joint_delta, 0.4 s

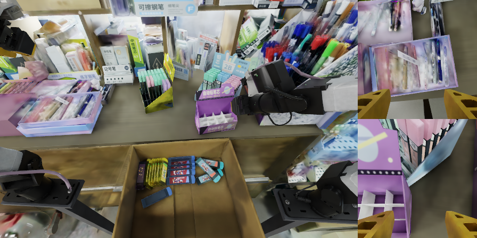R joints 38 72 37 -11 19 18, 296 -231 109, 71 16 -68, 23 -97 1, 47. L joints 13 76 98 -84 6 12, 270 448 308, 48 1 -88, 1 -100 -1, 51. Camera -149 -28 492, 69 5 -72, 5 -100 -2

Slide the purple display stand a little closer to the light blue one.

R499590483591494489501 L500500500500500500501
